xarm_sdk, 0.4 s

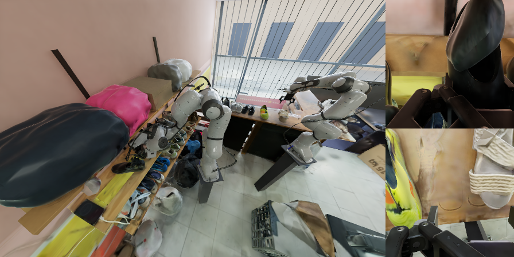R 539 -693 216, 0 0 -100, -64 -77 0, 89. L 120 1028 255, 45 67 -59, 85 -53 4, 59. Camera -481 698 968, 72 -13 -69, -18 -98 0
right.set_servo_cartesian([538.7, -692.8, 215.9, -179.8, 0.1, -39.7])
right.set_gripper_position(850)
left.set_servo_cartesian([120.4, 1028.2, 255.5, 175.8, -53.9, 61.2])
left.set_gripper_position(567)

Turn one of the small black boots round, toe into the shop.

right.set_servo_cartesian([538.8, -692.6, 215.9, -179.8, 0.1, -39.7])
left.set_servo_cartesian([99.8, 1033.4, 236.5, 179.4, -51.1, 60.3])
left.set_gripper_position(191)
